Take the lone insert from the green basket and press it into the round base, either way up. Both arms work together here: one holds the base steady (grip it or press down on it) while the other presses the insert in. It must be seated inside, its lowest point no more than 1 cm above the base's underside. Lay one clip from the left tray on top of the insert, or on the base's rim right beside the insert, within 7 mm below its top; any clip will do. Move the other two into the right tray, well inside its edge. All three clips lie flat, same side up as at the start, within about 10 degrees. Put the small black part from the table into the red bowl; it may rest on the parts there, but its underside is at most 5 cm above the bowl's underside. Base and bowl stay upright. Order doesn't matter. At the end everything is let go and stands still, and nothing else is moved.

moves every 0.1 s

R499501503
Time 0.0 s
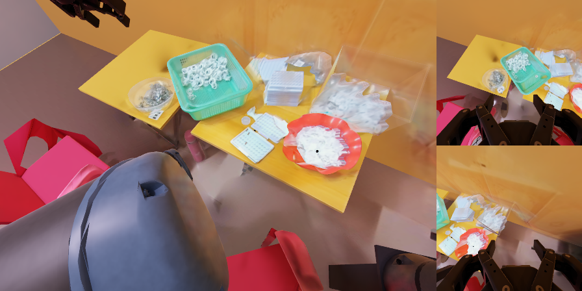C557 R645563331513587548597498477087 L430564385513587547597498477088

R496504511501499500500
R490509523501498499500
R483516535502497498500
R476522545502496498500
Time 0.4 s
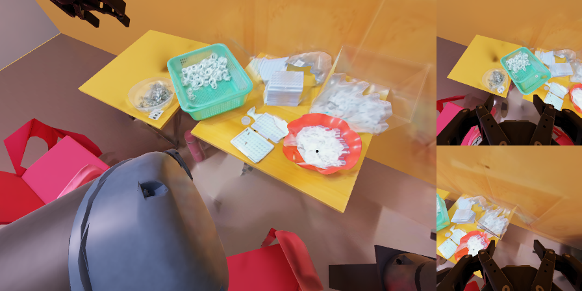C557 R641567340512586550598497480087 L430564385513587547597498477088

R468528552503494498500
R460534557503493498500
R451540559504493498500
R443544559505493498500
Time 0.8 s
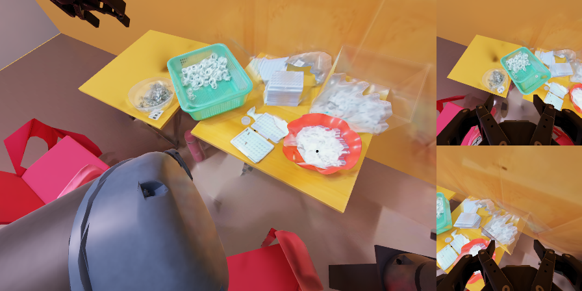C557 R626579360510583555599496488087 L430564385513587547597498477088

R435549555506492498500
R427552549506491498500
R422556541506491499500
R418558532506491500500
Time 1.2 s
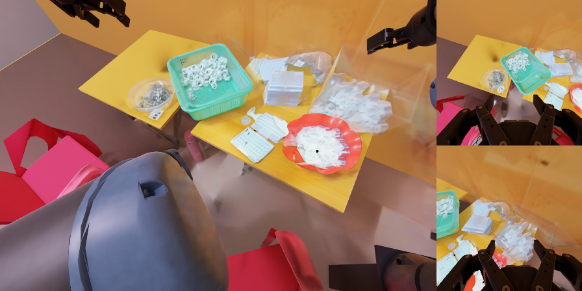C557 R599598378505578562600495498087 L430564385513587547597498477088

R417559522506491500500
R418558511507491500500
R420557502507491501500
R425554492507491502500
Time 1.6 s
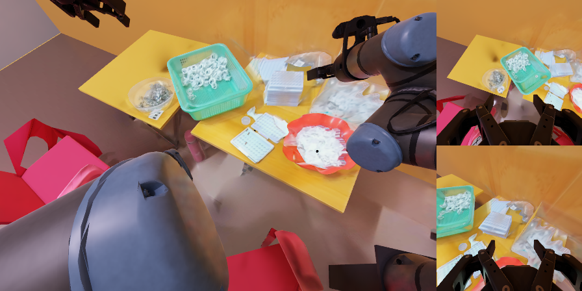C557 R570618381497572569599496509087 L430564385513587547597498477088

R430551485506491502500
R437547479506491502500
R444542476505492502500
R452537473505492502500
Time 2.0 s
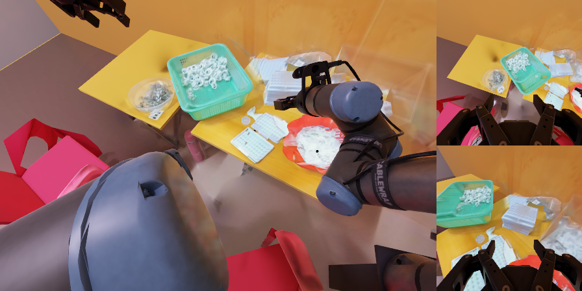C557 R547635374487567573598497520087 L430564385513587547597498477088

R460532472504493502500
R468527473504494502500
R474522476503495503500
R480516480503496502500
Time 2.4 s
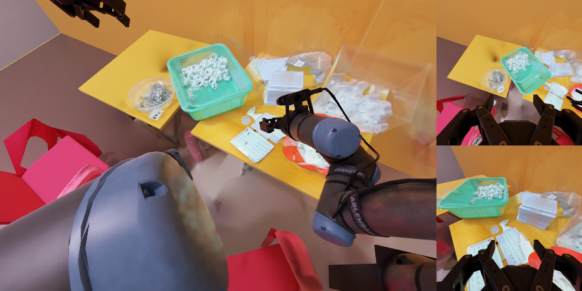C557 R535644365479563575596499527087 L430564385513587547597498477088

R486512485502497502500
R492507491
R497504496
hold
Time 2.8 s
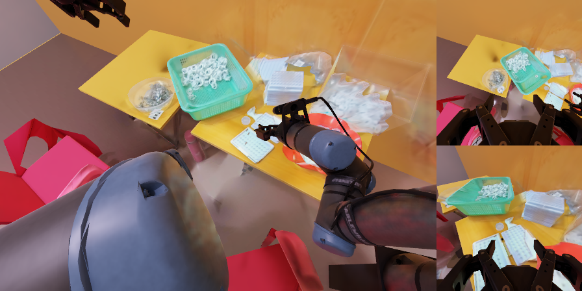C557 R532646361477562575596500529087 L430564385513587547597498477088

hold
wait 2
R494503505
R478512518
R458524534
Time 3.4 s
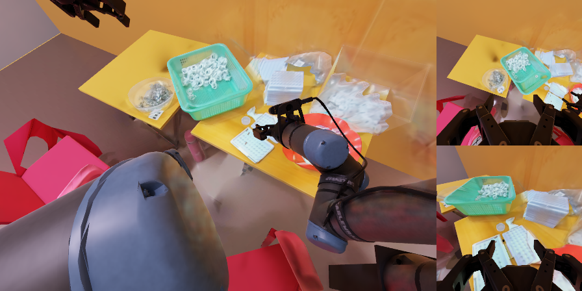C557 R528649365477562575596500529087 L430564385513587547597498477088

R448535545
R453539544
R468530533
R485515516
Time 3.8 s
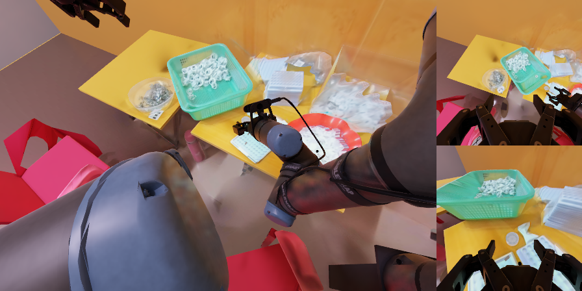C557 R513661378477562575596500529087 L430564385513587547597498477088

R495503505
hold
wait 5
L500501501
L502503503499498499500
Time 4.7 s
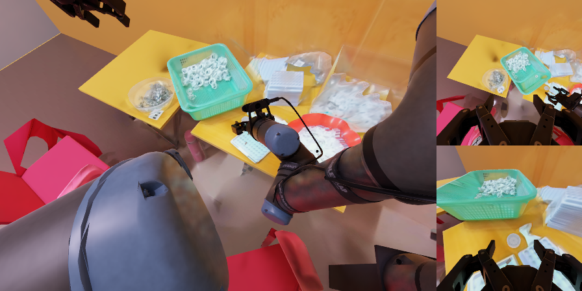C557 R512661379477562575596500529087 L430564385513587547597498477088

L503507506497497497500
L506512508496495496500
L508516511495493495500
L511519514494491494500
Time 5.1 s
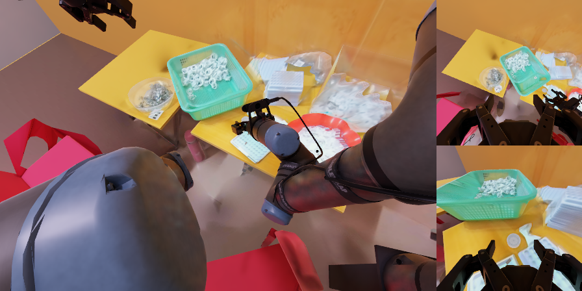C557 R512661379477562575596500529087 L432568388514589543598492484088

L513523516492490493500
L516527517491489493500
L520531517490488493500
L524535518489486494500
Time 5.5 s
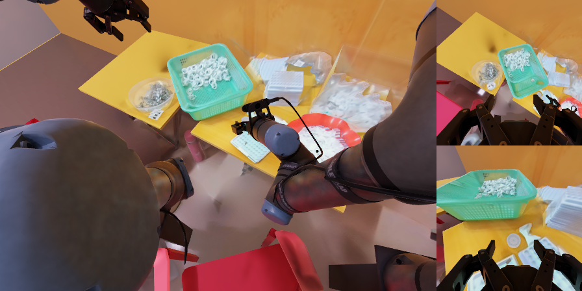C557 R512661379477562575596500529087 L438578394517592535598482500088

L528538517488485494500
L531540516488484495500
L533542514488484496500
L536545513488484497500
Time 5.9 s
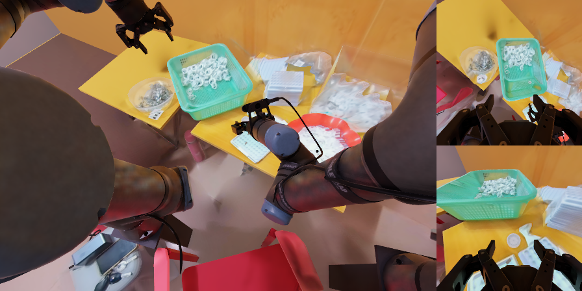C557 R512661379477562575596500529087 L449593400516595525595478523088

L538547510488484498500
L540548507488483500500
L541548503489483501500
L541548500490483502500
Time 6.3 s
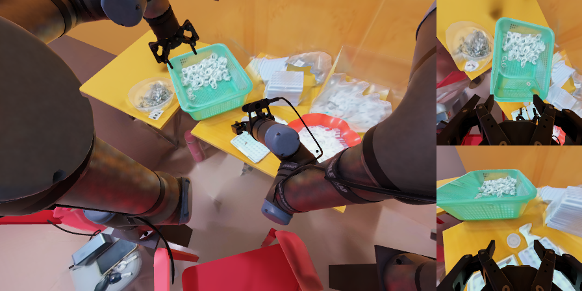C557 R512661379477562575596500529087 L464610403513598514588482545088

L540546497491484502500
L539546494492485503500
L537544492493486504500
L534541490494487504500
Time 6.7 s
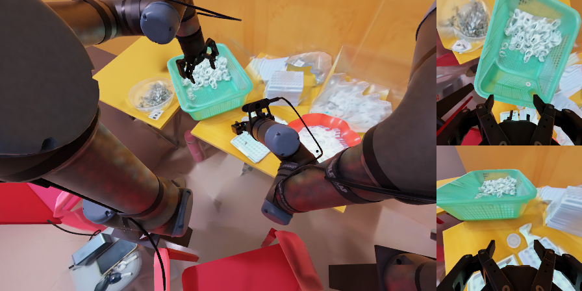C557 R512661379477562575596500529087 L478626401507600506578490562088

L530537490494488504500
L527533489495490504500
L523529490496491504500
L518522491498493503500
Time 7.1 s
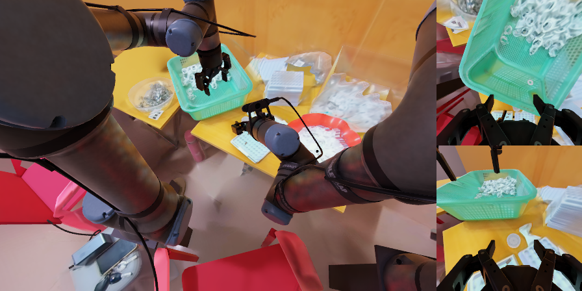C557 R512661379477562575596500529087 L487637397502600501569498572088

L513517493499495502500
L508511495499497502500
L504505498
hold
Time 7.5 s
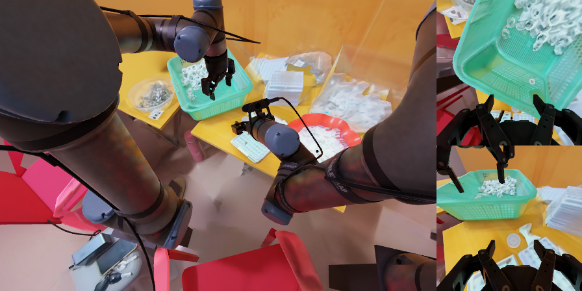C557 R512661379477562575596500529087 L490641396500600500567500575088

hold
hold
hold
L500500500500500500460
L500500500500500500460
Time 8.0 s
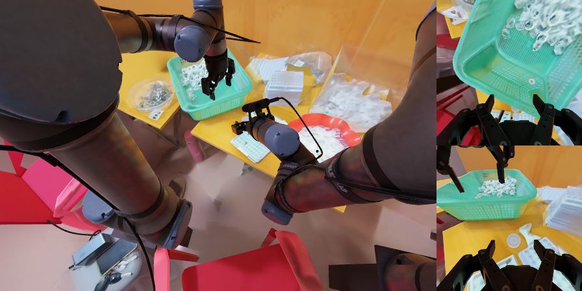C557 R512661379477562575596500529087 L490641396500600500567500575079

L500500500500500500460
L500500500500500500460
L500500500500500500475
L500500500500500500485
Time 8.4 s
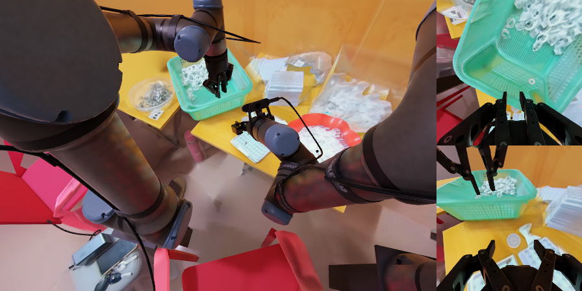C557 R512661379477562575596500529087 L490641396500600500567500575032

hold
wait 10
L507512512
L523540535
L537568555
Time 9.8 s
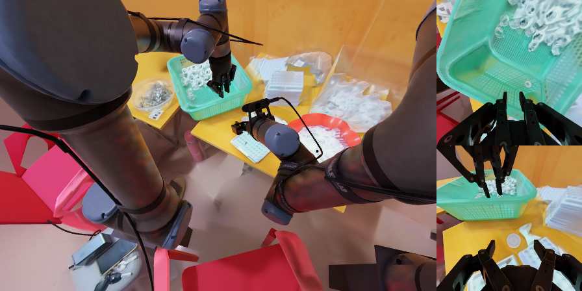C557 R512661379477562575596500529087 L494649403500600500567500575031

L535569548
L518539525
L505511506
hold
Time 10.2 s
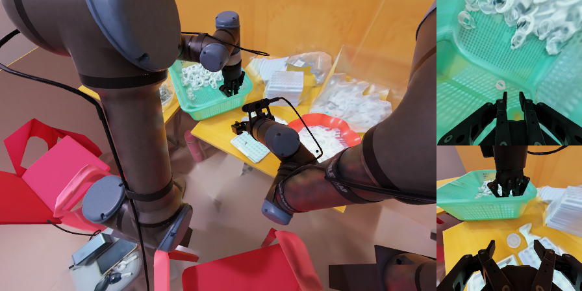C557 R512661379477562575596500529087 L501662412500600500567500575031

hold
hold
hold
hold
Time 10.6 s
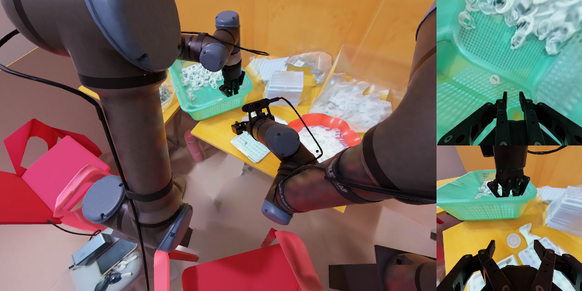C557 R512661379477562575596500529087 L501662412500600500567500575031

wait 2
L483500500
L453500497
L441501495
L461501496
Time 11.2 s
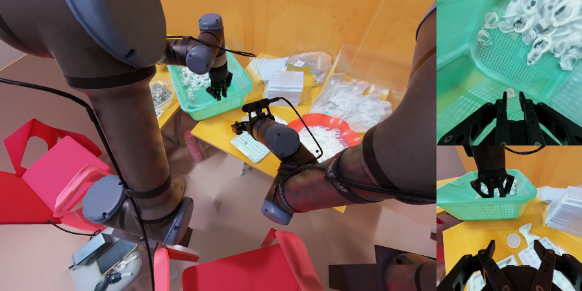C557 R512661379477562575596500529087 L487662411500600500567500575031

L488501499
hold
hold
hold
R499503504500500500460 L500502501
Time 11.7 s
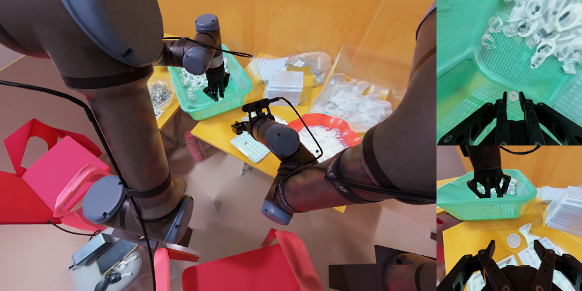C557 R513661379477562575596500529087 L485662411500600500567500575031

R498506508500500500460 L500504502
R497506508500500500460 L500504502
R498507504500500500474 L500504501
R499507500500500500489 L500504501
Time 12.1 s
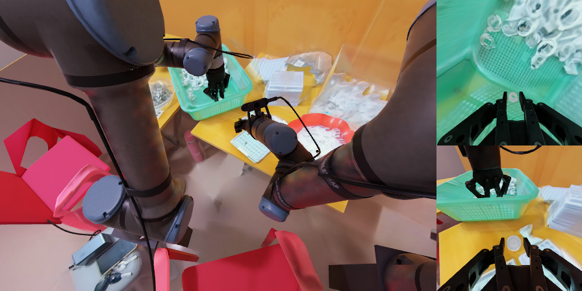C557 R512663381477562575596500529046 L485663411500600500567500575031

R500506500 L500504501
R500503500 L500502500
R500501500500500500460 L500501500500500500469
R500501500500500500460 L500501500500500500469
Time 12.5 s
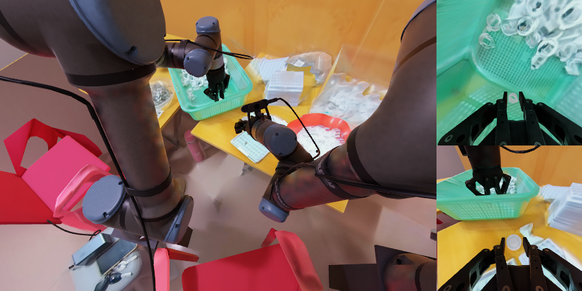C557 R512664381477562575596500529041 L485664411500600500567500575025

R500501500500500500460 L500500500500500500471
R500501500500500500464 L500500499500500500481
R496501501500500500464 L500500499500500500481
R492501501500500499464 L500500499500500500481
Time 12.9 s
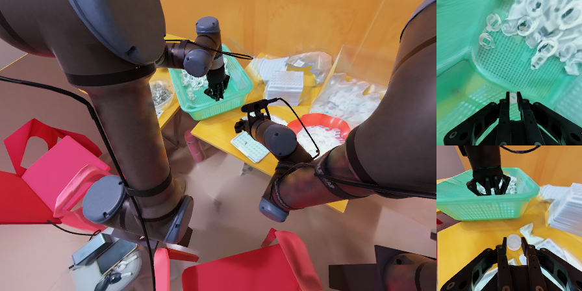C557 R511664381477561575596500529036 L485664411500600500567500575019

R490501501 L500500500
R490501500
R493501500 L500498500
R494501500 L500495500
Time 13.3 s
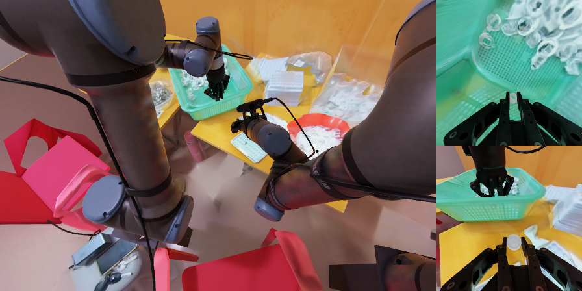C557 R508664382477562576596500529037 L485664411500600500567500575019

R496501500 L500493500
R495501500 L500492502
R496501500 L500493502
R496501499 L500493502
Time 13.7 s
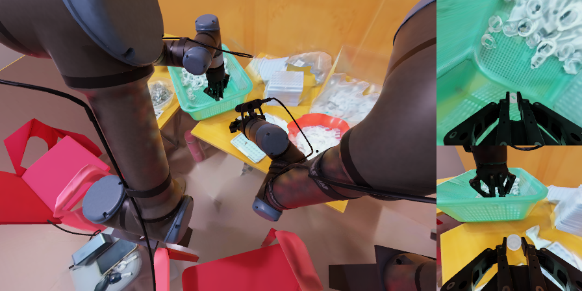C557 R507664382477562576596500529037 L485662411500600500567500575019

R497501499 L500493502
R497501499 L500494502
R497501500 L500495502
R498501500500499500514 L500497502
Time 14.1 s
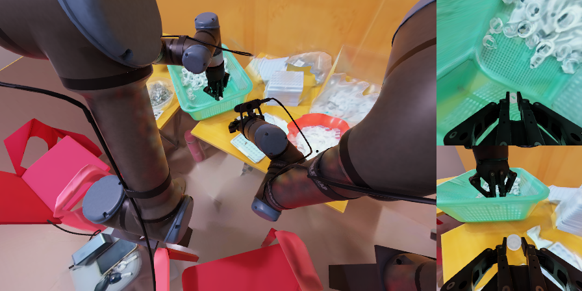C557 R506664382477562576596500529037 L485661411500600500567500575019

R499501500500499500508 L500497502
R500501498500500500508 L500498502
R501502498 L500498502
R501502497 L500499502
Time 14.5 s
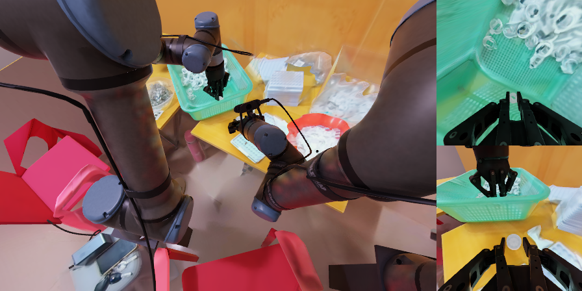C557 R506664382477561576596500529044 L485660411500600500567500575019

R501502497
R501502496
R501502496
R502502496
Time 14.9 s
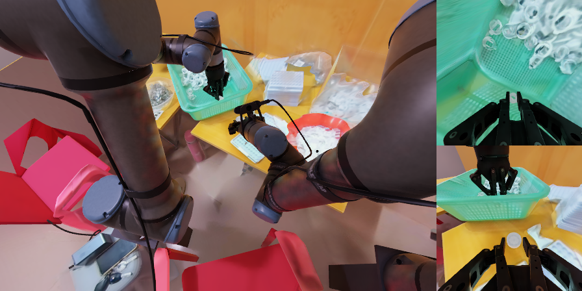C557 R506665381477561576596500529044 L485660411500600500567500575019

R502502497
R501502497
R501502497
R501501497500499500460
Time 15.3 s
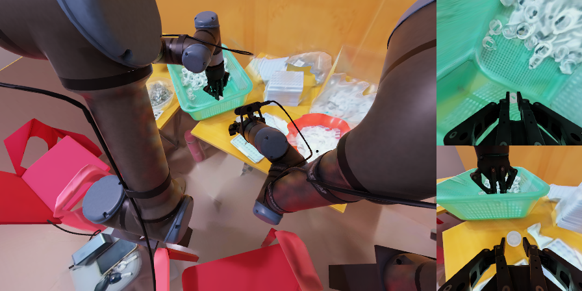C557 R507665380477561576596500529044 L485660411500600500567500575019

R501501498500499500460
R500501499499499500460
R501501500499500500465
R501501500499500500465
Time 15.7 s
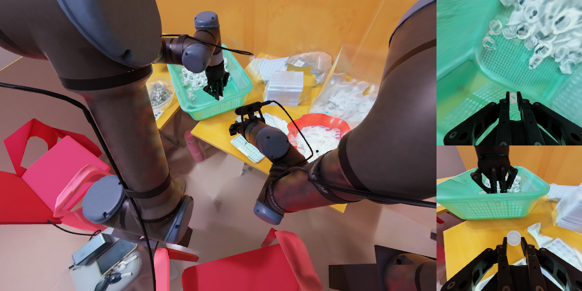C557 R507665380477562575596500529035 L485660411500600500567500575019

R501501500500500500465
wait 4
L508489493500505500490
L527461475500516500490
L548426449500530500490
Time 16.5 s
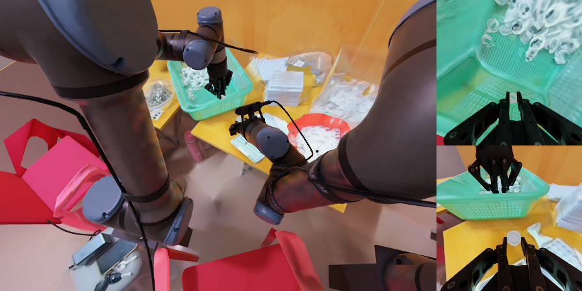C557 R507665380477562575596500529035 L491652406500600500575500566019

L556405428500539500490
L547408422500538500490
L529434439500528500490
L512468469500513500490
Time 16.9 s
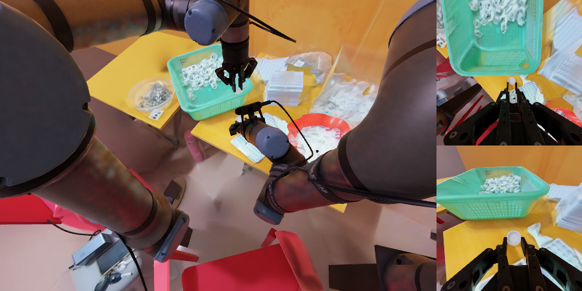C557 R507665380477562575596500529035 L506624383500600500595500531019

L503492491500504500490
hold
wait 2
L501509501
L502531505
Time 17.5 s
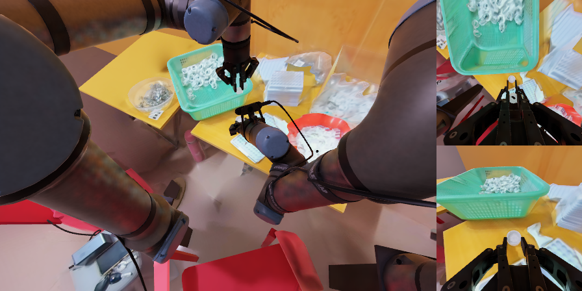C557 R507665380477562575596500529035 L506625382500600500596500529019

L502560507
L501581506
L498585502
L495574497
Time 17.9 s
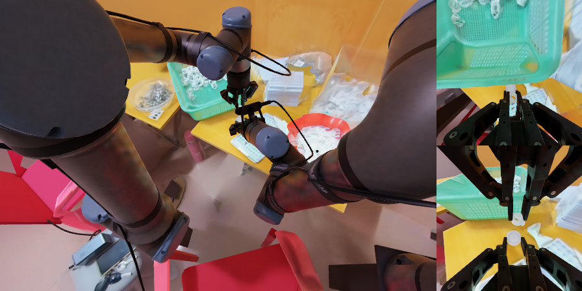C557 R507665380477562575596500529035 L507651384500600500596500529019

L495551495
L497524497
L499507499
hold
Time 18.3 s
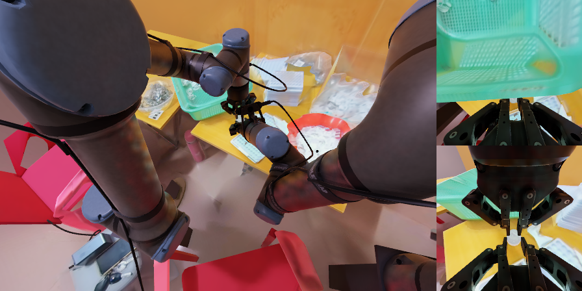C557 R507665380477562575596500529035 L506661383500600500596500529019

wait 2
L499502500
L499503500
L499504500
L500503500
L500503500
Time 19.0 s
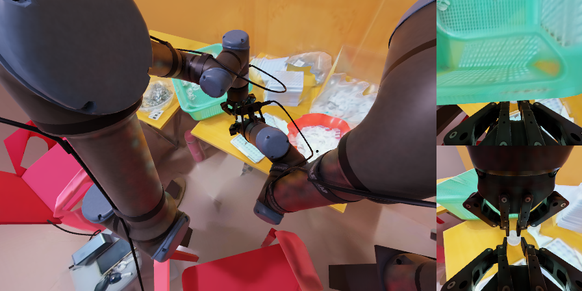C557 R507665380477562575596500529035 L505662383500600500596500529019

L500503500
L500503500
L500503500
L500502500500500500514
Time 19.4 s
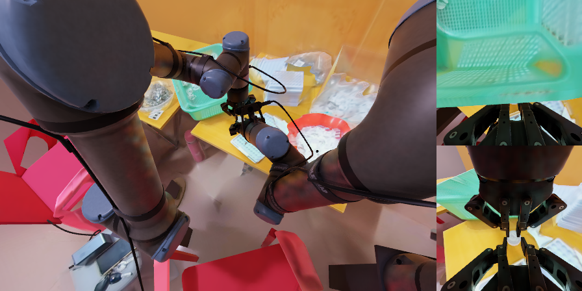C557 R507665380477562575596500529035 L505663383500600500596500529019

L500501500500500500507
L500500500500500500507
hold
L501497500
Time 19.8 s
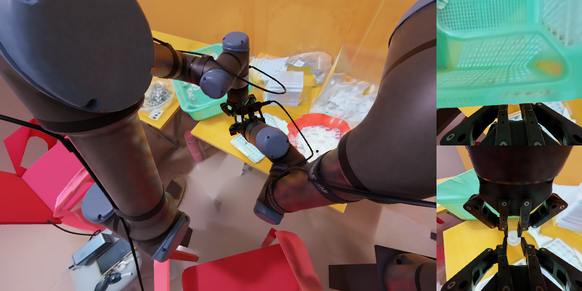C557 R507665380477562575596500529035 L505663383500600500596500529026

L500495500
L501495500
L501497501
L501498501
